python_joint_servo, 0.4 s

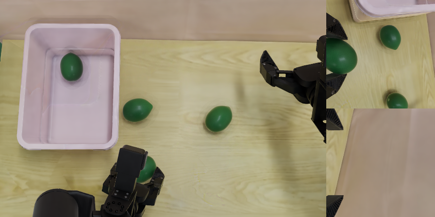R joints 0 -18 -9 -142 -48 83 -23, 477 -228 190, 79 12 -60, 16 -99 1, 108. L joints 20 30 -17 -148 82 71 69, 242 96 78, 48 -19 -86, -31 -95 4, 63. Camera 178 50 971, 22 -1 -98, -4 -100 0
right.servo_j([-0.003, -0.313, -0.161, -2.470, -0.835, 1.447, -0.406])
right.gripper.move(0.108)
left.servo_j([0.348, 0.517, -0.291, -2.576, 1.431, 1.247, 1.200])
left.gripper.move(0.063)

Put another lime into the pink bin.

left.servo_j([0.292, 0.516, -0.126, -2.708, 1.726, 1.127, 1.358])
left.gripper.move(0.037)
